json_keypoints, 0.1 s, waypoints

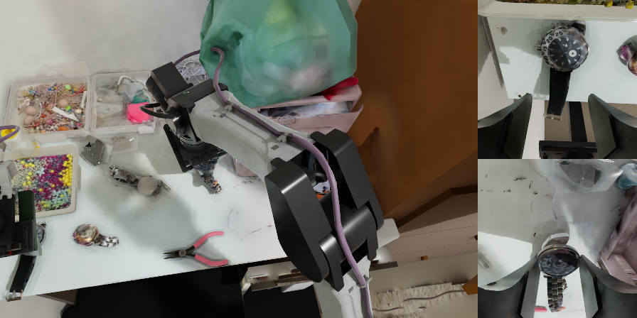R 406 -40 37, 31 -5 -95, 27 -95 13, 44. L 258 301 58, 17 1 -99, 6 -100 0, 65. Camera 72 -11 673, 46 -14 -88, -16 -98 8
{"right": {"points": [368.7, -34.7, 151.5, 397.2, -9.8, 33.2, 414.3, -70.6, 41.7]}, "left": {"points": [237.3, 300.4, 175.9, 260.6, 258.5, 57.9, 255.1, 343.7, 57.5]}}

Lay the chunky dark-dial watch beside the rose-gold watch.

{"right": {"points": [340.3, -3.4, 197.3, 377.1, 0.9, 82.7, 382.3, -18.2, 85.4]}, "left": {"points": [230.1, 293.3, 191.8, 257.8, 256.8, 72.9, 240.5, 340.6, 74.0]}}
